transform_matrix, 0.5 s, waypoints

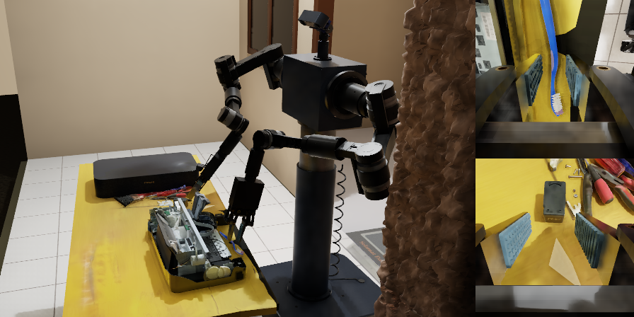R 483 -96 65, 47 -32 -82, -55 -83 1, 46. L 429 232 33, 25 -1 -97, -97 4 -25, 26. Camera 950 1675 873, -32 -88 -34, -94 35 0
right matrix: 0.685 -0.553 0.475 0.483 -0.449 -0.833 -0.323 -0.096 0.574 0.007 -0.819 0.065; gripper: 0.046
left matrix: -0.036 -0.967 0.254 0.429 -0.999 0.035 -0.010 0.232 0.001 -0.254 -0.967 0.033; gripper: 0.026

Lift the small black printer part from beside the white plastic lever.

right matrix: 0.716 -0.561 0.415 0.498 -0.486 -0.828 -0.280 -0.109 0.501 -0.001 -0.866 0.047; gripper: 0.049
left matrix: -0.024 -0.967 0.252 0.425 -1.000 0.019 -0.021 0.217 0.016 -0.253 -0.967 0.070; gripper: 0.037
